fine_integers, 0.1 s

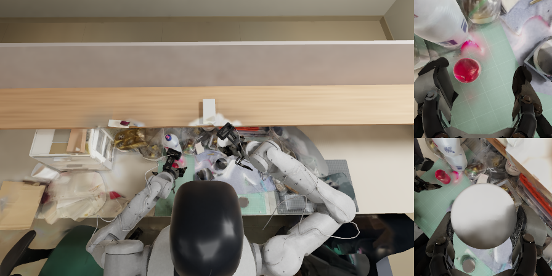R 456 -108 354, 50 52 -70, 72 -70 0, 77. L 420 127 119, 61 -25 -76, -38 -92 0, 75. Camera 66 -11 1343, 39 -1 -92, -2 -100 1
45570,-10793,35420,-24338,-10294,-10266,7721,42044,12652,11910,27724,-5520,10342,7503

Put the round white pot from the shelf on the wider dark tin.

44181,-10516,33708,-24348,-10290,-10262,5926,42301,14182,11789,27667,-5259,10632,7430
